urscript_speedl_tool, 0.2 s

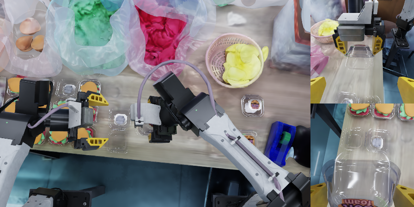R -12 772 143, -53 85 -2, -4 0 100, 72. L -136 696 131, 93 38 4, 5 -2 -100, 90. Camera 953, 0 97 25, 100 0 0

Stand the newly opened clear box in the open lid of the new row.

speedl(in_tool([0.034, -0.001, -0.037, 0.00, 0.74, 0.00]), a=5) # right
rq_move(65) # right
speedl(in_tool([0.000, 0.000, 0.000, 0.00, 0.00, 0.00]), a=5) # left
rq_move(11) # left
